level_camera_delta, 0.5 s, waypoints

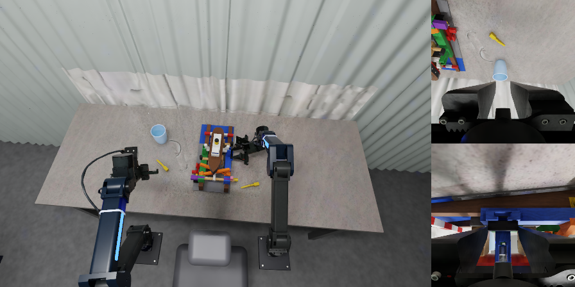R 96 1103 534, -80 60 0, -9 -11 -99, 45. L -301 863 347, -5 82 57, -100 -1 -8, 23. Camera 1173, 0 88 47, 100 0 0

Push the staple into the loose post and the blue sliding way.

R500501501500500500512 L500500500500500500501
